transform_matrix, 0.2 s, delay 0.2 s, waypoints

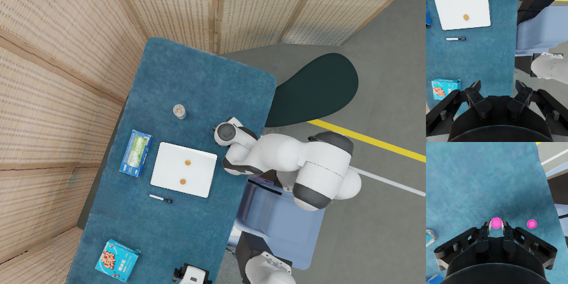R 379 -305 57, 1 0 -100, -89 46 0, 28. L 322 252 300, -3 -1 -100, -100 -1 3, 85. Camera 395 -194 1417, 2 -6 -100, -95 -32 0
right matrix: -0.461 -0.887 0.005 0.379 -0.887 0.461 0.001 -0.305 -0.003 -0.004 -1.000 0.057; gripper: 0.028
left matrix: 0.009 -0.999 -0.033 0.322 -1.000 -0.009 -0.014 0.252 0.013 0.033 -0.999 0.300; gripper: 0.085

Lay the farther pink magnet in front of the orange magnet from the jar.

right matrix: -0.455 -0.891 0.000 0.405 -0.891 0.455 0.001 -0.248 -0.001 0.001 -1.000 0.058; gripper: 0.000
